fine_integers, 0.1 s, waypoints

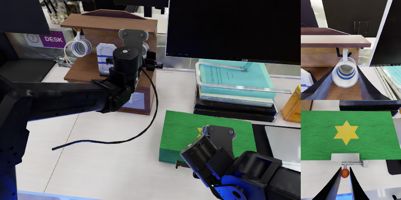R 256 -127 91, 61 -4 -79, -7 -100 0, 18. L 551 99 230, 100 -4 -8, -4 -100 0, 54. Camera -17 -6 607, 68 8 -72, 12 -99 0
25636,-12749,9083,29503,-969,10123,1783,55096,9914,23031,22892,-525,21148,5357

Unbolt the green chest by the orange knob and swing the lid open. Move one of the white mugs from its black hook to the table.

25648,-12756,9072,29618,-904,10023,880,54957,8858,23301,22815,-404,21135,4412
